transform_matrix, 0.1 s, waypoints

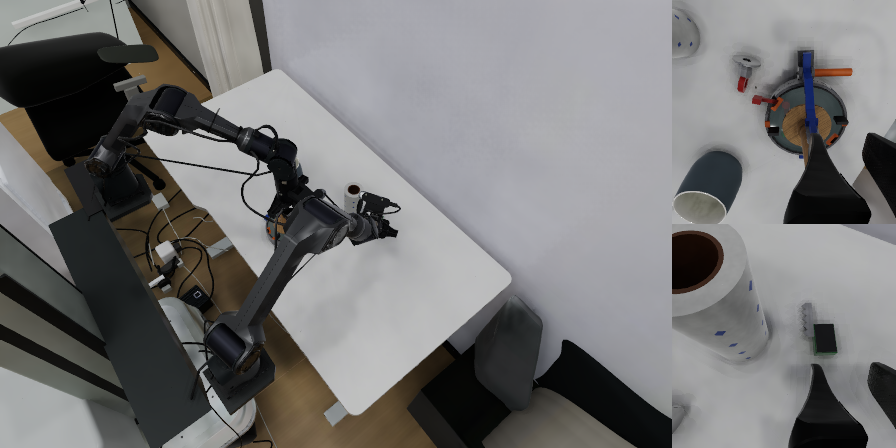R 519 -152 51, 56 32 -76, 50 -86 0, 37. L 314 -26 154, 1 1 -100, -96 -28 -1, 33. Camera -2 -611 1095, 34 43 -84, 78 -62 0
right matrix: 0.659 0.504 0.558 0.519 0.388 -0.864 0.322 -0.152 0.644 0.004 -0.765 0.051; gripper: 0.037
left matrix: 0.280 -0.960 0.009 0.314 -0.960 -0.280 0.015 -0.026 -0.012 -0.013 -1.000 0.154; gripper: 0.033

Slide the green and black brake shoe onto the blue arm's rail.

right matrix: 0.665 0.500 0.555 0.529 0.381 -0.866 0.324 -0.145 0.642 -0.004 -0.766 0.040; gripper: 0.038
left matrix: 0.276 -0.961 0.009 0.313 -0.961 -0.276 0.023 -0.026 -0.020 -0.016 -1.000 0.153; gripper: 0.034
